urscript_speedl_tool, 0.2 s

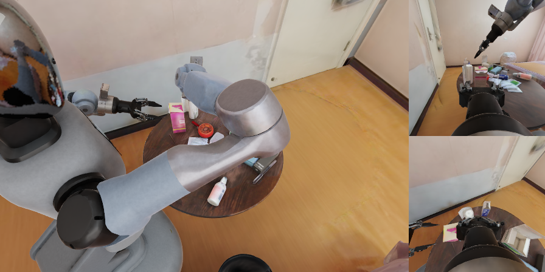R -23 703 738, 6 80 60, 100 0 -10, 0. L -198 760 699, 95 31 9, 10 -2 -99, 69. Camera 870, -1 80 60, 100 1 0

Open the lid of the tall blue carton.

speedl(in_tool([0.063, 0.136, 0.061, -0.17, -0.18, 0.23]), a=5) # right
rq_move(255) # right
speedl(in_tool([0.154, -0.153, -0.040, -0.33, -0.53, 0.18]), a=5) # left
rq_move(141) # left
